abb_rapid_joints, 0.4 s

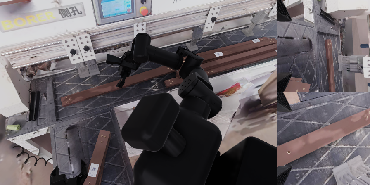R joints -30 -54 16 -114 -48 89 12, 492 -329 122, 40 15 -90, 52 -85 9, 108. L joints 36 35 16 -144 23 36 -27, 370 191 151, 70 -57 -44, -65 -76 -3, 104. Camera -1 179 1032, 30 -46 -84, -83 -55 0
T_ROB_R: MoveAbsJ [-30.4,-54.5,16.4,-114.1,-48.4,88.7,11.9], vmax, fine, tool0;
T_ROB_R: g_MoveTo 108.0;
T_ROB_L: MoveAbsJ [35.8,34.8,16.1,-144.0,23.3,35.8,-27.1], vmax, fine, tool0;
T_ROB_L: g_MoveTo 103.6;

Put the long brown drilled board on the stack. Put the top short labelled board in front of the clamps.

T_ROB_R: MoveAbsJ [-75.9,-50.8,75.2,-92.4,-39.2,88.3,34.1], vmax, fine, tool0;
T_ROB_L: MoveAbsJ [43.2,45.2,20.9,-143.8,22.3,29.7,-42.4], vmax, fine, tool0;
T_ROB_L: g_MoveTo 102.9;
